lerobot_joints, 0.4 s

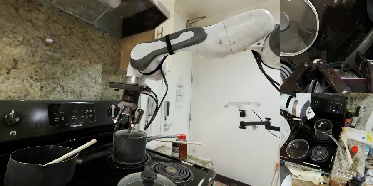R joints 0 17 -4 -89 17 108 74, 668 16 176, 6 25 -97, 99 12 9, 54. Camera 348 500 317, 46 -89 2, -89 -46 5
{"j1.pos": -0.1, "j2.pos": 17.2, "j3.pos": -4.4, "j4.pos": -89.2, "j5.pos": 16.6, "j6.pos": 108.5, "j7.pos": 74.3, "grip.pos": 62}

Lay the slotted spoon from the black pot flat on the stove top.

{"j1.pos": 2.9, "j2.pos": 35.5, "j3.pos": -5.1, "j4.pos": -63.8, "j5.pos": 19.2, "j6.pos": 108.2, "j7.pos": 104.2, "grip.pos": 63}
